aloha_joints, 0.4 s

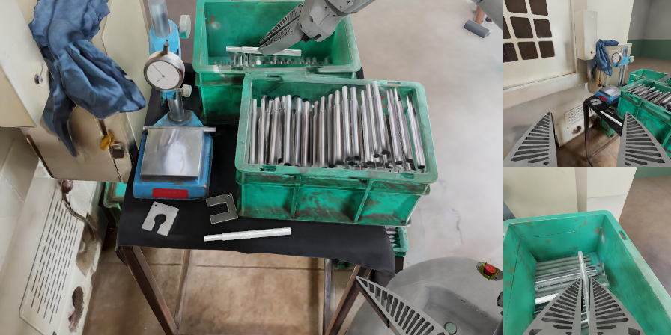R joints -16 10 -1 -76 -49 -63 51, 733 -101 95, 58 27 -77, 43 -90 1, 11. L joints 133 6 -23 -162 -23 11 -2, 324 306 228, 93 1 -37, 1 -100 0, 119. Camera 298 469 765, 35 -42 -84, -77 -64 0
[2.327, 0.098, -0.396, -2.828, -0.399, 0.198, -0.026, 0.99, -0.275, 0.174, -0.012, -1.335, -0.850, -1.099, 0.894, 0.09]

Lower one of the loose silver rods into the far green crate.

[2.327, 0.098, -0.396, -2.828, -0.399, 0.198, -0.026, 0.99, -0.249, 0.178, 0.007, -1.267, -0.831, -1.071, 0.873, 0.00]
